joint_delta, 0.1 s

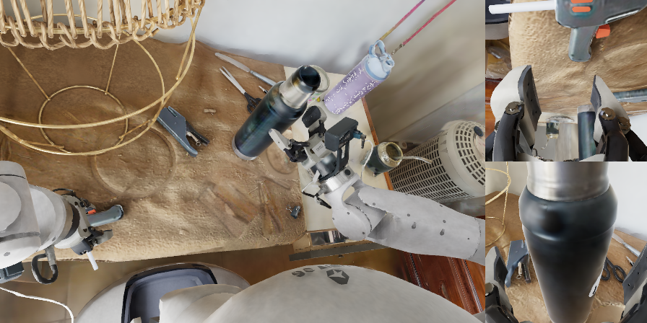R joints -18 -16 -26 -126 -17 28 -30, 437 -146 209, 87 50 0, 50 -87 0, 113. L joints 70 -8 -39 -131 -146 23 46, 261 232 85, 11 -34 -93, 95 31 0, 49. Camera 148 195 705, 33 -38 -86, -13 -92 36

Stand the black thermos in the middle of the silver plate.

R505450518536525507507501 L500500500500500500500501
